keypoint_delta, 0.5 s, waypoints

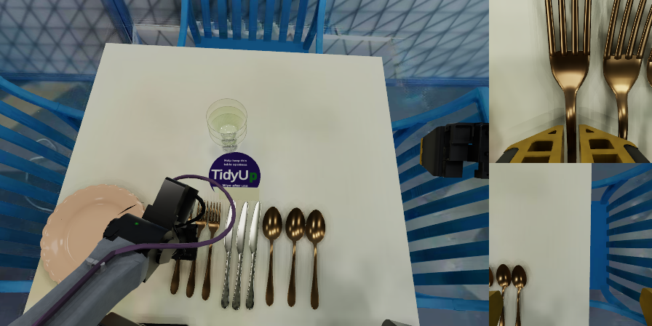R 305 383 177, 1 89 45, 100 0 -2, 93. L -136 674 104, 2 98 17, 99 0 -10, 6. Camera 698, 0 92 38, 100 0 0

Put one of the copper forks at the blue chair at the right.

L530430517502501491516501500
